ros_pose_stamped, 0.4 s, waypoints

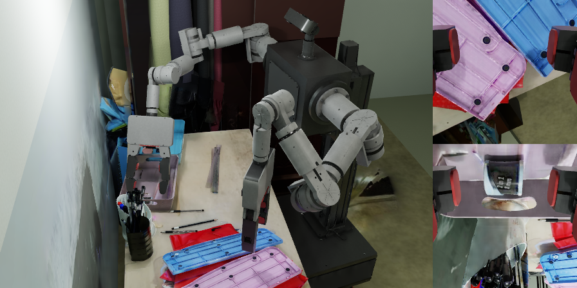R 634 -29 67, 24 49 -84, -92 40 -3, 106. L 383 431 172, 0 -1 -100, -69 -72 1, 106. Camera 874 1408 1261, -29 -77 -56, -94 35 0
right_pose: {position: {x: 0.6339, y: -0.0291, z: 0.0669}, orientation: {x: -0.529, y: 0.799, z: 0.143, w: 0.246}}
right_gripper: {position: 0.1060}
left_pose: {position: {x: 0.3828, y: 0.4306, z: 0.1716}, orientation: {x: 0.928, y: -0.371, z: 0.001, w: 0.006}}
left_gripper: {position: 0.1060}

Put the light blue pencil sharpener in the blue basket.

right_pose: {position: {x: 0.6407, y: -0.0089, z: 0.0303}, orientation: {x: -0.527, y: 0.800, z: 0.145, w: 0.247}}
left_pose: {position: {x: 0.3828, y: 0.4304, z: 0.1716}, orientation: {x: 0.928, y: -0.372, z: 0.001, w: 0.006}}
